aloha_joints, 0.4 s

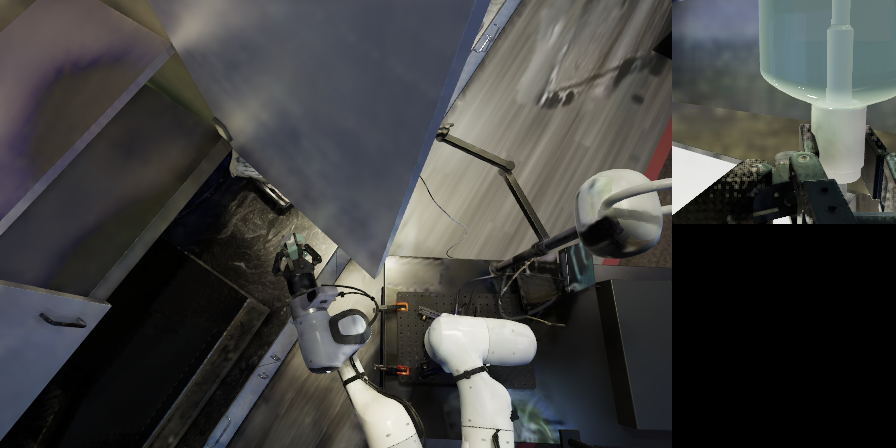R joints -94 -82 88 -154 15 175 69, 490 -248 330, 31 -94 -16, 95 31 0, 26. Camera 359 23 1350, 1 -30 -96, -100 -2 0
[-1.638, -1.426, 1.533, -2.681, 0.268, 3.059, 1.203, 0.30]

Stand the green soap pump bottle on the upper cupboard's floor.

[-1.606, -1.334, 1.240, -2.426, 0.200, 2.799, 0.973, 0.00]
